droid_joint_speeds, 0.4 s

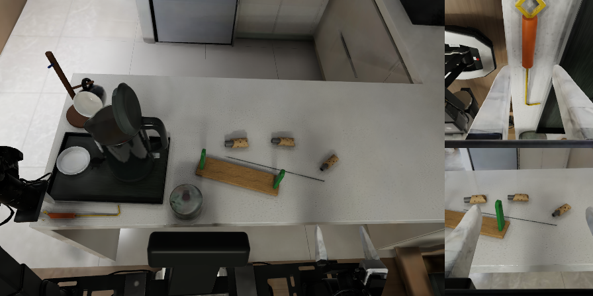R joints -1 1 -1 2 1 -1, 134 -335 237, 100 1 -5, 1 -100 0, 97. L joints 20 111 -46 27 -7 -69, 231 405 74, 0 -13 -99, 100 1 0, 37. Camera -5 -3 871, 48 -9 -87, -2 -100 9

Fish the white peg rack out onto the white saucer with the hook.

[0.00, 0.00, 0.00, 0.00, 0.00, 0.00, 0.00, -0.02, 0.05, 0.08, -0.15, 0.00, -0.02, 0.62]
